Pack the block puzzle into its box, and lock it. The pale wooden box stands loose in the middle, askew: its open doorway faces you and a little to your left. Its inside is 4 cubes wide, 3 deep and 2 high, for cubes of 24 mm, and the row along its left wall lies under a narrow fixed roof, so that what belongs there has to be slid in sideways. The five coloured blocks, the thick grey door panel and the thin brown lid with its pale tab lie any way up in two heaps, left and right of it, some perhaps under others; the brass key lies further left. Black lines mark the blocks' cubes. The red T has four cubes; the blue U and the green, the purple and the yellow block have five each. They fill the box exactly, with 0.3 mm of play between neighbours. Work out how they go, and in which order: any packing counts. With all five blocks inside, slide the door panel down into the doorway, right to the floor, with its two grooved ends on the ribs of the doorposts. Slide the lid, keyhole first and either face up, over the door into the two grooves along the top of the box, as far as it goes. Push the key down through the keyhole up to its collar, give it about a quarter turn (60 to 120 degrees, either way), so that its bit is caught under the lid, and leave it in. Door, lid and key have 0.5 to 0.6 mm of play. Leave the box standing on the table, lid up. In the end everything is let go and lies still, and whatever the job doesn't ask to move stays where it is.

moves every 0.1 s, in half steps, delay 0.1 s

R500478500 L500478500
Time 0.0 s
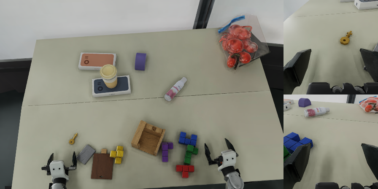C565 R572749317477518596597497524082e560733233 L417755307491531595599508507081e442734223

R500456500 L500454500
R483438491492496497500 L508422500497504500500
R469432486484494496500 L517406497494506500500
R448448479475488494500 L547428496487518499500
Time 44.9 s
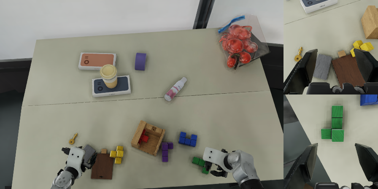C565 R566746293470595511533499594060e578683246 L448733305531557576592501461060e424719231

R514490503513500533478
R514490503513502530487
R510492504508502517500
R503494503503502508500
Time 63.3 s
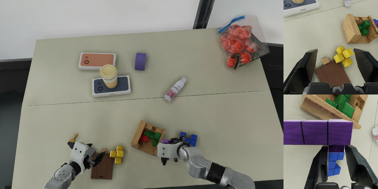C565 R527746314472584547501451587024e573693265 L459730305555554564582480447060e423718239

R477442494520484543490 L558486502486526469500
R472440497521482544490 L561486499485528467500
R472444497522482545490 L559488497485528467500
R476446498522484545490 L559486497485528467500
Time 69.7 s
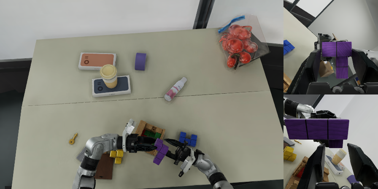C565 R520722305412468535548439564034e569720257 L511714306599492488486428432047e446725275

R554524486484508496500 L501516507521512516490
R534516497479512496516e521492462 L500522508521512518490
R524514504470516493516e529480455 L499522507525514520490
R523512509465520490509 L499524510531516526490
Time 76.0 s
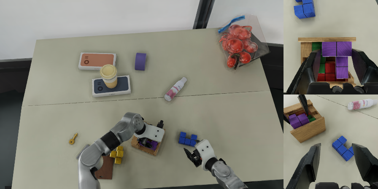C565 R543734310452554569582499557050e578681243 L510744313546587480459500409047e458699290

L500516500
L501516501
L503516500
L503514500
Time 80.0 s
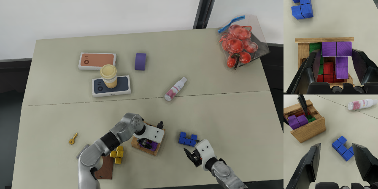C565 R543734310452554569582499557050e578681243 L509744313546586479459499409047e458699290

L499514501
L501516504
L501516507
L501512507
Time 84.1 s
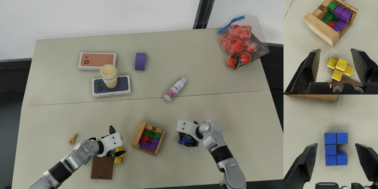C565 R543752322466594509524500597061e567698273 L478736308565570529535506407050e421692261

R506496506 L460490488507460479500
R496494504 L460490488506460477500
R496494504 L463492491507464479500
R496494504 L466496491504468482500
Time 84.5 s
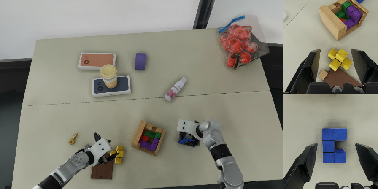C565 R544753322467594508524500597061e566698274 L470735306562562548558505419050e419685251

R497494506 L473498493504474484500
R497496503 L482502493501484490500
L483504491499486493500
L480506491499486496500
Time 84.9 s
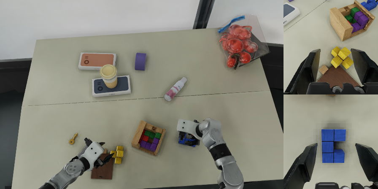C565 R544752322468594509523499597061e566698274 L466734306559556558568503427049e420681247

L477508491497484494500
L480508491497486494500
L479508490497486494500
L479508490499486496500
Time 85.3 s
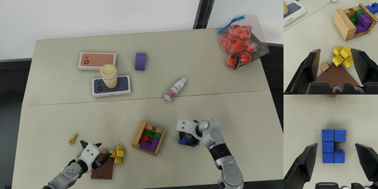C565 R544752322468594509523499597061e566698274 L463733305556554563574501433049e421679246

L483510491497488497500
L490510493496494499500
L493510493
L493510493
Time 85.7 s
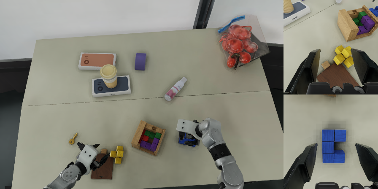C565 R544752322468594509523499597061e566698274 L462733305555553565576500435049e421678246

L493510493
L493510493
L494508494
L497506497
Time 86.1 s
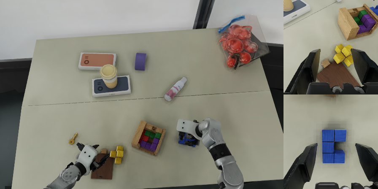C565 R544752322468594509523499597061e566698274 L462734304555554564577499436049e421678246

L499504499
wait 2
R496514501
R490528501499500499500
R492528500
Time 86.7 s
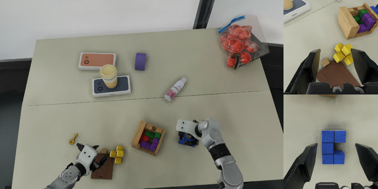C565 R542754323468594509523499597061e565699275 L462735304555554564577499436049e421678246

R499528499
R499526499
R496526499
R499522499
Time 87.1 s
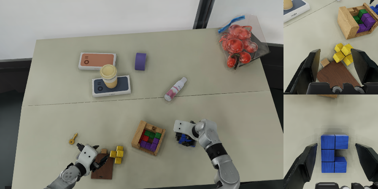C565 R541758323468594509523499597061e563701276 L462735304555554564576499436049e421678246

R499522499
R499522499
R499522499
R500518497
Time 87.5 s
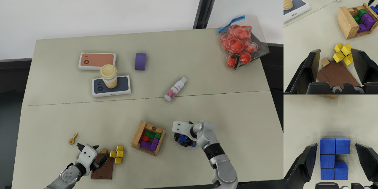C565 R540760323468594509523499597061e563702276 L462735304555554564576499436049e421678246

R503514497497500500472
R504510496497500500472
R504508496499500499484
R503508494497500497487
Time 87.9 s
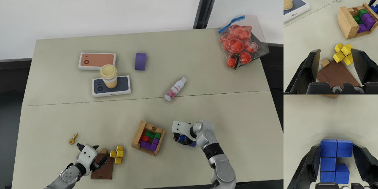C565 R540761324467594509523499597048e562703277 L462735304555554564576499436049e421678246

R503508494497500497487
R503508494497500497487
R503506494
R503506494
R503506494
R503506494
R501506496
R503506494
R503506494
R501506496
R503480494 L521492502507498490486
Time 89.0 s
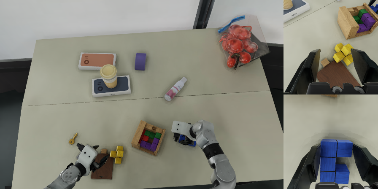C565 R540761324468594509523499597048e562702276 L462735304555554564576499436049e421679246

R503454494 L544486504511496480486
R489434497503506514490 L568478506519496470492
R475424503507514527490 L579474506520496466500
R472444503506514525490 L557478503516498476500
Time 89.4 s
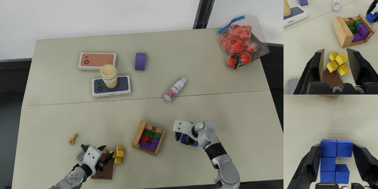C565 R540752323464593511528500596048e565699275 L473732305561538570578491438036e419687249

R467454504507514530490 L555476505514498477500
R467458504508518534490 L565474506519496473500
R475464506507516530490 L558478502514498477500
R470460507508516531490 L557474503517498477500
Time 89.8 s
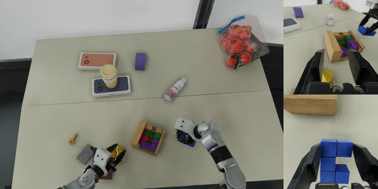C565 R536747323452586517537503593048e568699271 L482730306563524574578485439036e419698253

R469458508510520535490 L564472505519498473500
R473464504508514528490 L555474502517500477500
R470458507510516530490 L551474506518498479500
R470452507511518534490 L562472506520496475500
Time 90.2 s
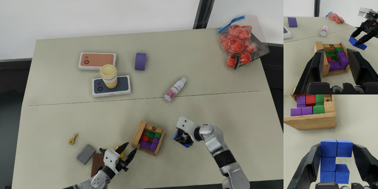C565 R533744323443578524545505589048e570700269 L490727307563510577577479439036e422710256

R476460504508516528490 L555474505517498477500e535574513
R472454508510516533490 L549476505517496480500e541568507
R469450508511520537490 L557472506520496475500
R467444507511524542490 L548474503517500480500
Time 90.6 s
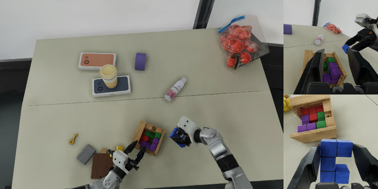C565 R529740323434567534554512583048e573701265 L502724308562493578574471439036e428721258

R463436508515524544490 L517484503513498493500
R463432508515524544490e509528472 L501486499507500499500
R463432508515524544490e506532472 L504484496
R466430511515524544490 L506484494
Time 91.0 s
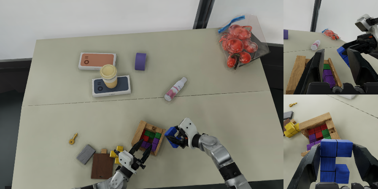C565 R523734323427549547563522574048e574706260 L504724309560489579574473439036e432726259

R467428510518524544490 L506484494
R467430507517526545490 L506486494
R469432505515526544490 L503492497
R480444506513516530490 L501496499
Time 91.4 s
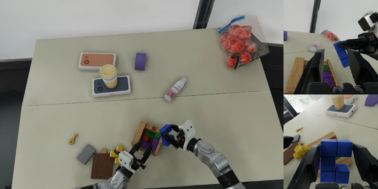C565 R518727324427529561568533566048e574711255 L504723309561487578574473438036e432726259

R484450504513514527490
R484456504510516527490
R483458503508516528490
R490464501508510520490
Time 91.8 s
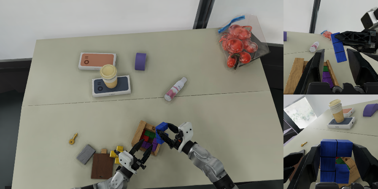C565 R515722325429516569568540561048e573716254 L504722308561487578574472438036e432726259

R494468500507508516490
R493470499507508516490
R490470499507510518490
R492470500507510518490
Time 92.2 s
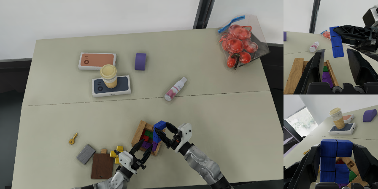C565 R513718325433508573568545557048e571719253 L504722308561487578573472438036e432726259

R492470500507510518490
R496474499507508513490
R499482499506504509490
R500486497
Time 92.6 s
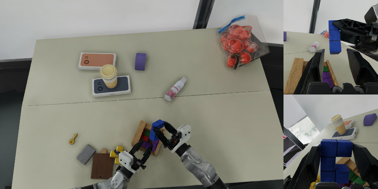C565 R512716325435503576567549556048e569722252 L504722308561487578573472438036e432726259

R500488497
R500490497
R500490497
R501490499
R501492499
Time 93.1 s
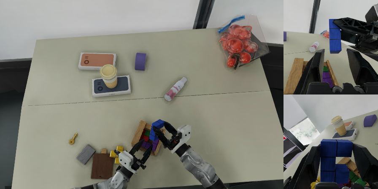C565 R512715325435501576567549556048e569722252 L504722308561487578573472438036e432726259

R500496500
hold
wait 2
L511498514496502501500
L521496524494502503500
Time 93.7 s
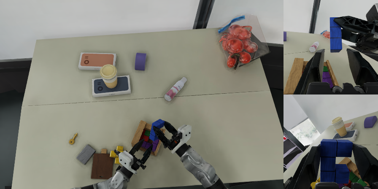C565 R512715325435501576567549556048e569722252 L505722309562486578573472437036e433726260

L517500523493500504500
L510506524494498503500
L510504524
L511502526
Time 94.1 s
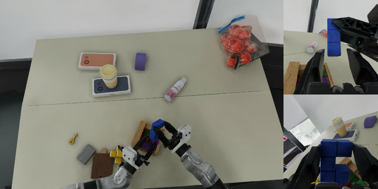C565 R512715325435501576567549556048e569722252 L508721312563489577572471437036e435726263

L508504523
L506504520
L507502518
L507500518
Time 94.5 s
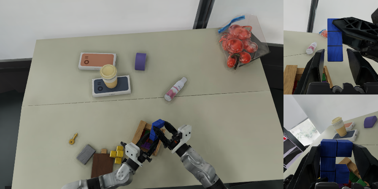C565 R512715325435501576567549556048e569722252 L510721315563489577572471437036e437726265

L506500517497498503500
L501500513497498503474
L499502510499498501474
L500500503500500500485
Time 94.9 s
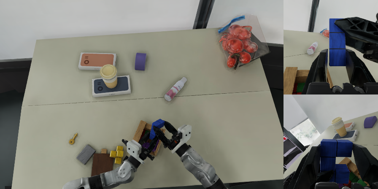C565 R512715325435501576567549556048e569722252 L511721317562491578574471439023e438726267

L501498501500500500487
L501498501500500500487
L501498501500500500487
hold
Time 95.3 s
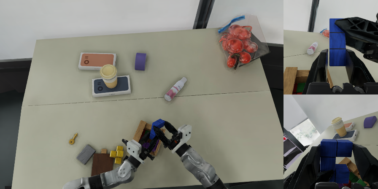C565 R512715325436501576567549556048e569722252 L511721317562491578574471439023e438726267

hold
hold
hold
R499500499500500500514
R499500499500500500512
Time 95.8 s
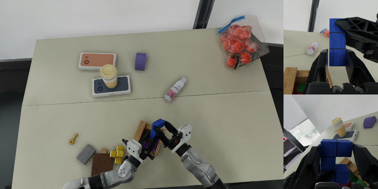C565 R512715325436501576567549556051e569722252 L511721317562491578573471439023e438726267

R499500499500500500508
hold
hold
hold
R518502479
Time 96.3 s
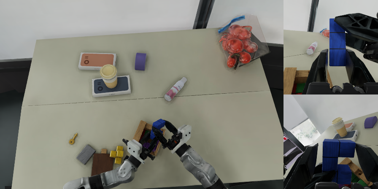C565 R512715324435501576567549556059e571721249 L511721317562491578573471438023e438726267

R536502459
R541500451507494487500 L499506504489510494490
R537492455516488479500 L500512508479520487490
R521498473520484469500 L500514511470526481490
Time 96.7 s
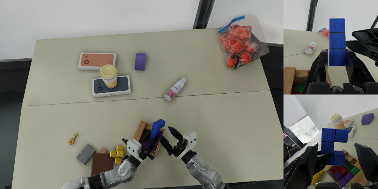C565 R518717316432505573568541560059e574717245 L511722317568494573567463435023e437725267

R509502489521484465500 L500514514466526480490
R501508499521484462500 L499514516466526480490
R504516501520484461500 L500516514465526481490
R504522499519484459500 L497516514465526481490
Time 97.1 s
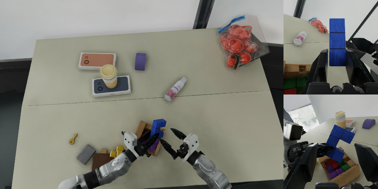C565 R518717315426510566567517572059e577712244 L511724319578498562550443435023e435722268

R506524500517484458500 L497514514466526480490
R506522500517484458477 L497514514466528480490
R504522501517484458477 L497514517468528481490
R506524500517486458488 L496510513477516489490e508506503
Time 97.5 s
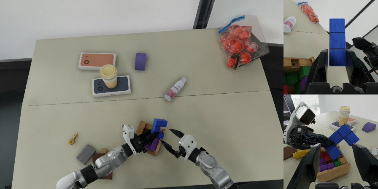C565 R518719315423519561561496579038e577709247 L511725321587499549534429439023e435721270

R506524500519486459500 L494506508489506494490e507516493
R507522501519484459500 L496500504
R507520501519484459500 L494498506
R508520503520484458500 L496500504
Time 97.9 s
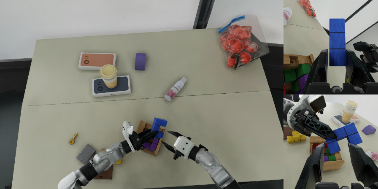C565 R518723314422531555548473583037e578707249 L511726322589499547530425441023e436722270

R507520501519486459500 L497502503
R507520501520484458500 Le506514492
R507520501519484456500 Le507518490
R508516503511490472500
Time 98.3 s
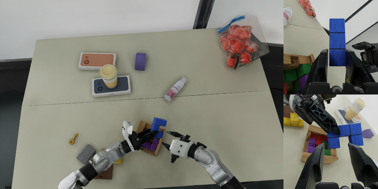C565 R518725314426544551528451583037e578704251 L511726322588499547530424442023e436723269

R508510503504498487500 L497498503
R508506503
R508504503
R508502503
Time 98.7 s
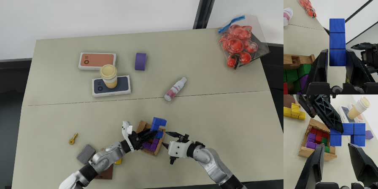C565 R518726314427546550526450583037e578704252 L511726322588499547530425442023e437723269

R508502503
R507500504
R504500504
hold
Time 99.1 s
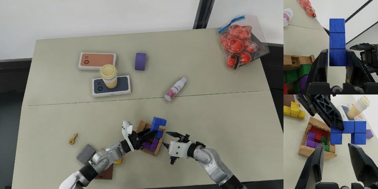C565 R519727314427546551526450582037e578704252 L510726322588499547530425442023e437723269

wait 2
R493506507
R486510514501502499500
R487512513
R489512508
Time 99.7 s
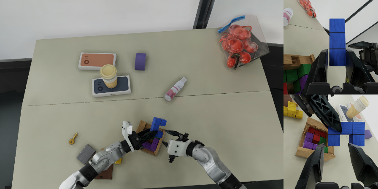C565 R517727316428546552527449582037e577705254 L511726322588499547530425442023e437724268

R489512508
R484510510
R486510508
R486510508501500499500
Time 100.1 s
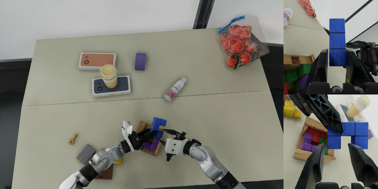C565 R515729318428546552527449582037e576707256 L511726322588499547530425442023e437724268

R484510507
R489506506500500500473
R493504501500498500473
R497502500500500500486
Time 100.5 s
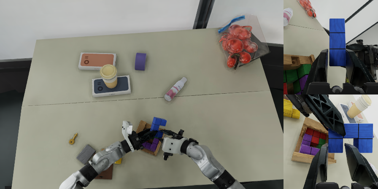C565 R514730319428546552527449582024e575708257 L510726322588499547531425442023e437724268

R497500500500500500487
R497500500500500500487
R497500500500500500487
hold
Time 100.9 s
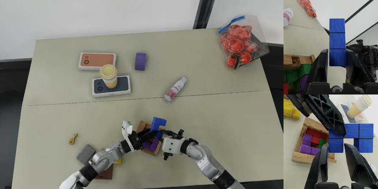C565 R514730319428546552527449582023e575708257 L510726322588499547531425442023e437724268

hold
hold
hold
L501498499500500500514
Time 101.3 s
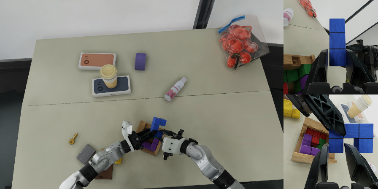C565 R514730319429546553527449582023e575708257 L510726322588499547531425442025e437724268

L501498499500500500512
L503500500500500500508
L499502504
L499504504
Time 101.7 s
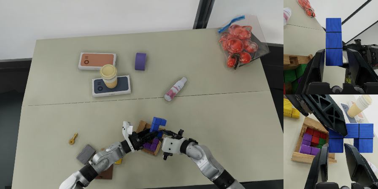C565 R514731319429547553527449582023e575708257 L511726322589499546529425441034e437724268

L497502503
L476502493
L458502480
R493500499490502499490 L439498467501500504500
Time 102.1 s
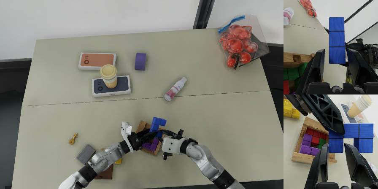C565 R514730319429546552527449582023e574708258 L507727321588501547532425442034e434722266

R486502494479504496490 L435492463503500506500
R483506491472506494490 L439492464504500507500e459482450
R482514487465508493490 L448494470508500517515e466480455
R480516486460510491490 L449498477514498528515
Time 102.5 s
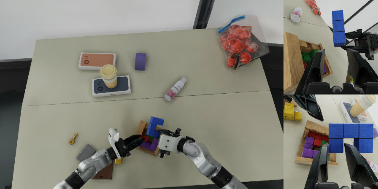C565 R510729318432555548527459587023e572706264 L494728314587508549539429441044e425716257

R479518484453512490490 L446500483515498538508
R480520483452514488490 L446506483514496540500
R483522483452514488490 L446508483514496540500
R487522484451514487490 L446508483515496538500
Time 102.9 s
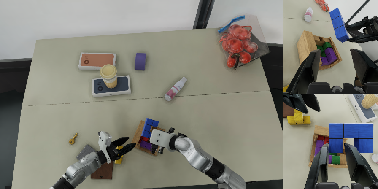C565 R505729316437568537530477593023e566704272 L486730311583523551554444438048e421709252

R487530487453514484490 L446504486517496540500
R489536489456514481490 L445504487517496540500
R500562492466512474490 L445504487515496538500
R509572494475508472490 L451502490515496535500
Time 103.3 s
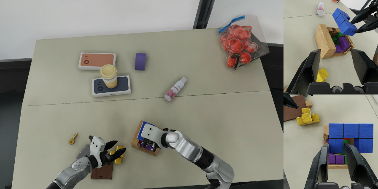C565 R501736314447582521534497594023e558703279 L475732307572541556569467435048e418697247

R511562500486504477490 L466498494513496524500e500456486
R511532506494504486490 L469498497514496523500e506450494
R507512504499502493490 L465498498513496524500
L465496498513498527500
